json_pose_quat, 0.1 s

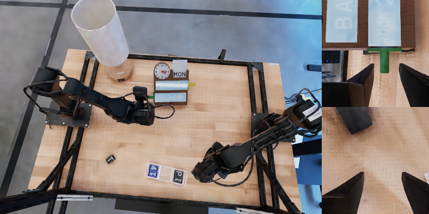R -183 -160 39, -1 19 -98, -77 62 13, 45. L 83 113 84, 69 -35 -64, -70 -6 -71, 30. Camera -241 29 905, 34 2 -94, 7 -100 0
{"right": {"position": [-0.183, -0.160, 0.039], "rotation": [0.033, -0.427, 0.899, 0.088], "gripper": 0.045}, "left": {"position": [0.083, 0.113, 0.084], "rotation": [0.151, -0.611, 0.669, -0.396], "gripper": 0.030}}

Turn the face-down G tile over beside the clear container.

{"right": {"position": [-0.199, -0.200, 0.040], "rotation": [0.018, -0.535, 0.844, 0.036], "gripper": 0.046}, "left": {"rotation": [0.151, -0.612, 0.668, -0.395], "gripper": 0.031}}
